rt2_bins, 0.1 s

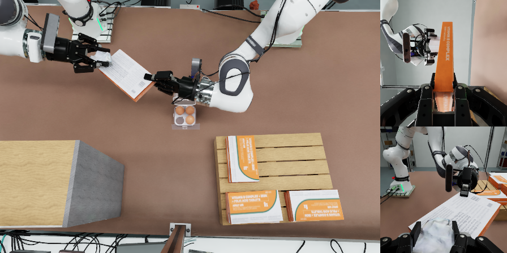R 417 -256 378, -5 94 -34, 100 5 -1, 49. L 476 -115 344, -22 -97 2, -1 -2 -100, 26. Camera 876 35 1040, -32 0 -95, -2 100 0

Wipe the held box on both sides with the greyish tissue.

0 128 128 128 128 128 128 225 128 128 128 128 128 128 255
